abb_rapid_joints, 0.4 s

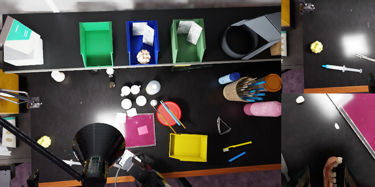R joints 51 101 62 -38 0 -3, 221 -34 33, 14 18 -97, 81 -59 0, 42. L joints 13 76 99 -85 6 10, 269 351 310, 48 -1 -88, 1 -100 1, 98. Camera 450 -3 1018, 8 -6 -99, -6 -100 6
T_ROB_R: MoveAbsJ [51.2,101.1,61.9,-37.7,-0.4,-2.8], vmax, fine, tool0;
T_ROB_R: g_MoveTo 42.4;
T_ROB_L: MoveAbsJ [12.8,75.9,98.7,-84.9,6.4,10.5], vmax, fine, tool0;
T_ROB_L: g_MoveTo 98.2;

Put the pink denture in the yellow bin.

T_ROB_R: MoveAbsJ [50.7,101.8,59.2,-36.3,-0.8,-2.7], vmax, fine, tool0;
T_ROB_R: g_MoveTo 42.2;
